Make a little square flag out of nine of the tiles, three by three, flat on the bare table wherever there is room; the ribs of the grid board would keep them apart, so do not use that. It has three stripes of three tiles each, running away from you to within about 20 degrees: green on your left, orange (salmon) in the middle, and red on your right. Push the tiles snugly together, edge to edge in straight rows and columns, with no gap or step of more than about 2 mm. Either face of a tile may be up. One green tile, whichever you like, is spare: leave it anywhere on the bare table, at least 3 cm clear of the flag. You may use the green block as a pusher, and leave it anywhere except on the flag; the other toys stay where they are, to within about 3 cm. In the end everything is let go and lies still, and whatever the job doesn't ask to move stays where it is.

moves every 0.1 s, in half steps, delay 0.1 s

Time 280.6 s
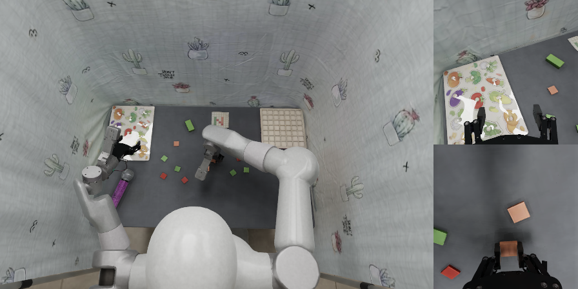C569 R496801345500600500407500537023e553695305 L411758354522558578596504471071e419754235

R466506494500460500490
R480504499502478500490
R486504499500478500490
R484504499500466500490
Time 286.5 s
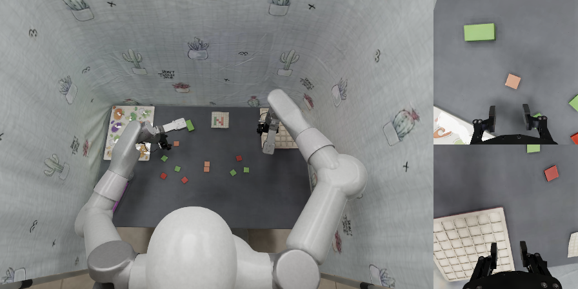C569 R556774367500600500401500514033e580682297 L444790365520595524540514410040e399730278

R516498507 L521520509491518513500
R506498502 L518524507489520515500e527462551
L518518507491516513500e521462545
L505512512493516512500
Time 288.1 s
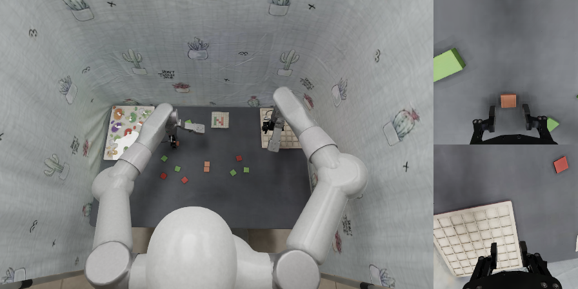C569 R560773368500600500401500515033e580681297 L451800368500600500505500400040e420714299

hold
L500506500
L502510500
L502512500
L502514500
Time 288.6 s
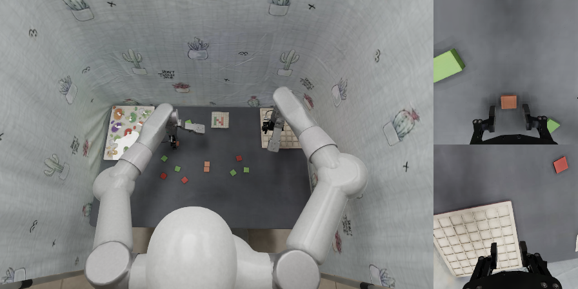C569 R560773368500600500401500515033e580681297 L451801368500600500505500400040e420715299

L502514500
L502514498e502490506
L502514498e502488506
L490510505
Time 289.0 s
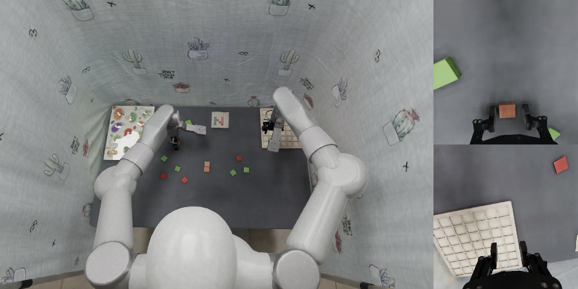C569 R560773368500600500401500515033e580681297 L453804368501600499504499400040e422714299

L496508502
L502506500
L500508500
L500508500
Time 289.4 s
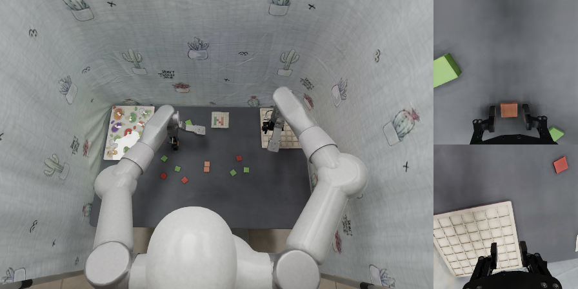C569 R559773368500600500401500515033e580681297 L452805368500600500505500400040e423714300

L502508500
L502508500
L500508498e500490504
L500508498e500490504
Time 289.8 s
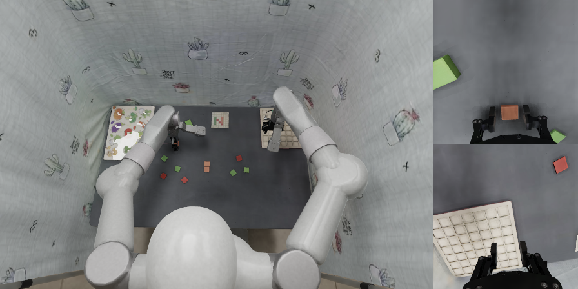C569 R559773368500600500401500515033e580681297 L452806368501600500505500400040e424714300

L500500500500500500500
hold
hold
hold
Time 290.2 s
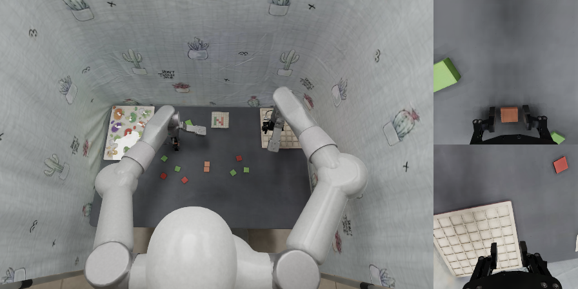C569 R559773368500600500401500515033e580681297 L453806368501600500505499400040e424713300

hold
L492502500500502502475
L488502501502502504475
L490502501500500504484
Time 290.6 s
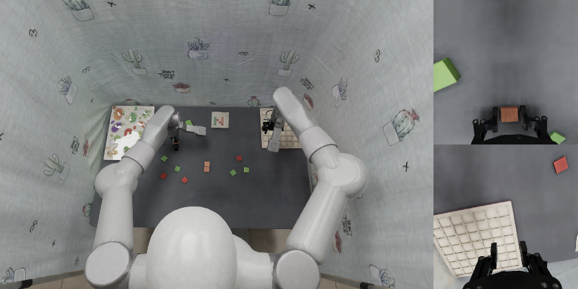C569 R559773368500600500401500515033e580681297 L452806368501600500504500400027e423713300

L496500500500500502492
L500486500500502500492
L500474500500502500493
L518472491500516500490
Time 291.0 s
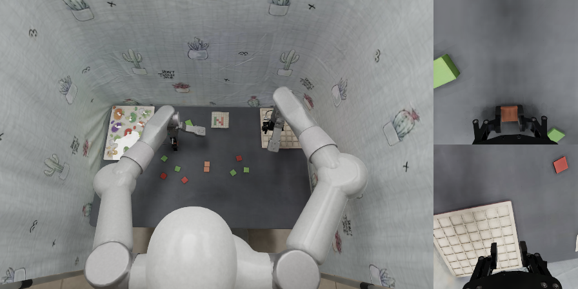C569 R559773368500600500401500515033e580681297 L452805368500600500504500400023e422712300

L539476482500534500490
L549484475500542500490
L545488477500542500490e497476510
L543492477500540500490e503474510
